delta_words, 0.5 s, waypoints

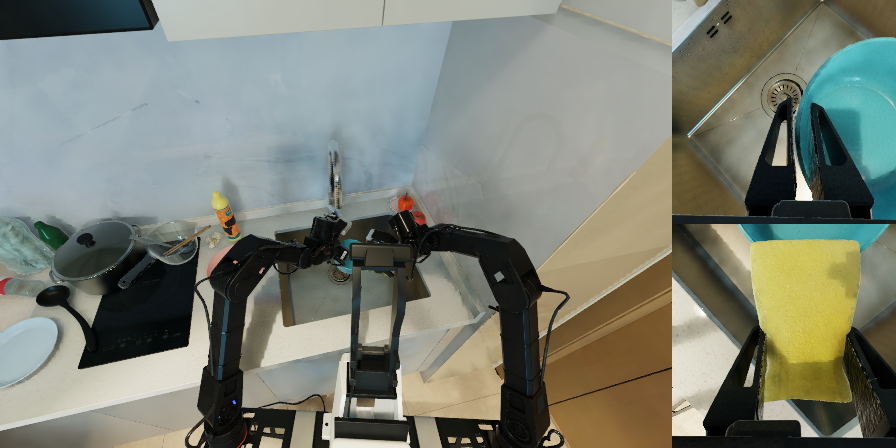R 135 746 475, -42 87 25, 48 -2 88, 42. L 8 763 561, 35 67 66, 82 12 -56, 6. Camera 883, 0 76 65, 100 1 0

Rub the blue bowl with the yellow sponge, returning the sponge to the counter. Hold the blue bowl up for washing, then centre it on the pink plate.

R left 10 down 1 away 9 tipaway 1 cw 1 tipleft 1 close 42 L up 1 away 1 tipaway 0 close 6
